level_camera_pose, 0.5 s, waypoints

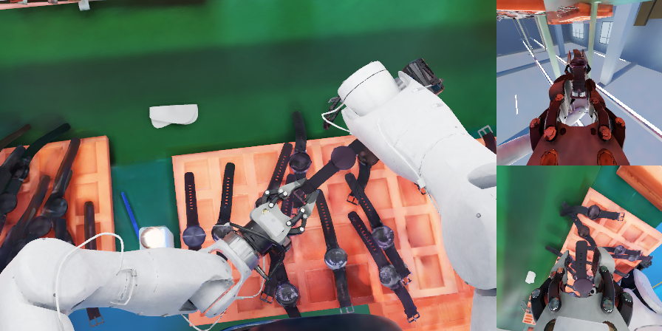R 238 1098 338, 22 97 14, 56 -1 -83, 43. L 107 1097 231, 73 2 68, -68 -1 73, 20. Camera 1280, 0 97 24, 100 0 0
R559774334522597514556499417043 L527774308573502568432499573020

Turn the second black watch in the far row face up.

R559774335522597514557499418000 L527774308573502568432499573000
